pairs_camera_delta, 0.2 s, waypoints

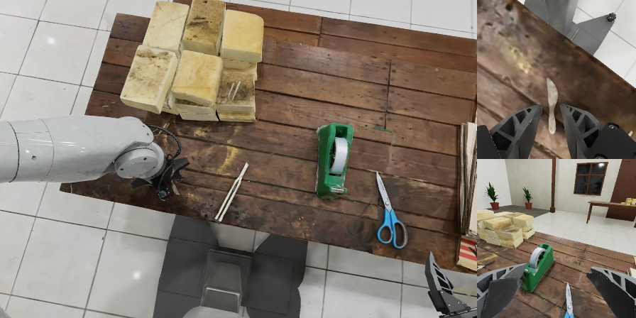R 388 175 483, -21 -86 47, 97 -23 3, 79. L -187 68 754, 8 36 93, -90 42 -9, 22. Camera 763, 0 -22 -98

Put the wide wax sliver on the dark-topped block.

L: position x=+0 y=-1 z=+1 rotation rx=+0.1 ry=+0.1 rz=-0.1 grip=-1
